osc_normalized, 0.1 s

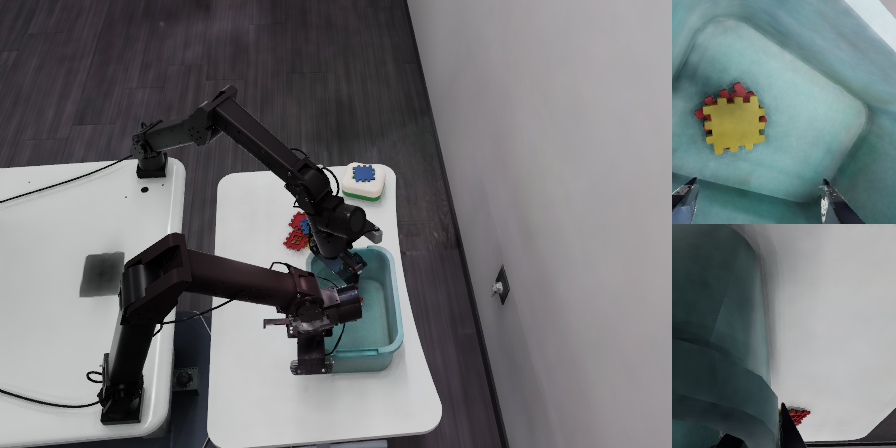R 352 -173 110, 1 39 -92, -100 5 1, 14. L 433 -73 113, 27 -25 -93, 44 -83 35, 67. Camera 346 -768 1184, 6 62 -79, 100 -9 0

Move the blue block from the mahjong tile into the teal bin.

[0.000, 0.000, 0.000, 0.000, 0.000, 0.000, 0.78, 0.000, 0.000, -0.003, 0.000, 0.000, 0.000, -0.54]
